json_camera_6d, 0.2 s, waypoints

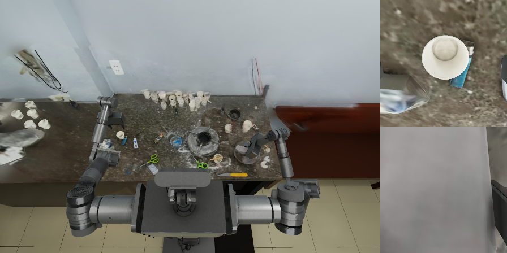R 378 168 1360, -25 40 88, 43 -77 47, 54. L -508 8 1405, 0 51 86, 100 0 0, 80. Camera 1315, -1 -52 -86
{"right": {"position": [0.378, 0.168, 1.360], "rotation": [-0.869, -0.495, -0.020, 0.429, -0.772, 0.470], "gripper": 0.054}, "left": {"position": [-0.508, 0.008, 1.405], "rotation": [0.001, -0.859, 0.512, 1.000, 0.000, -0.002], "gripper": 0.080}}

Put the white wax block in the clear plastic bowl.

{"right": {"position": [0.378, 0.171, 1.365], "rotation": [-0.870, -0.492, -0.016, 0.427, -0.770, 0.474], "gripper": 0.014}, "left": {"position": [-0.508, 0.007, 1.405], "rotation": [-0.001, -0.860, 0.511, 1.000, -0.002, -0.002], "gripper": 0.080}}
